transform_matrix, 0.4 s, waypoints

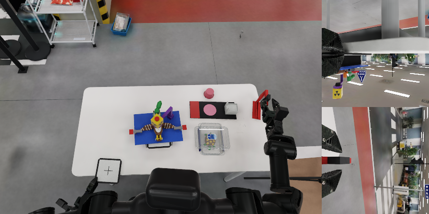R 594 -614 180, 94 -25 -25, -25 -97 0, 35. L 203 392 2, 89 -46 2, -1 1 100, 5. Camera 1 41 1280, 45 -2 -89, -3 -100 1
right matrix: 0.244 -0.254 0.936 0.594 -0.062 -0.967 -0.246 -0.614 0.968 0.002 -0.252 0.180; gripper: 0.035
left matrix: 0.458 -0.014 0.889 0.203 0.889 0.006 -0.458 0.392 0.001 1.000 0.016 0.002; gripper: 0.005

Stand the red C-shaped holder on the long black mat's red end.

right matrix: 0.247 -0.248 0.937 0.605 -0.062 -0.969 -0.240 -0.617 0.967 0.002 -0.255 0.177; gripper: 0.031
left matrix: 0.458 -0.016 0.889 0.202 0.889 0.007 -0.458 0.391 0.001 1.000 0.018 0.001; gripper: 0.000
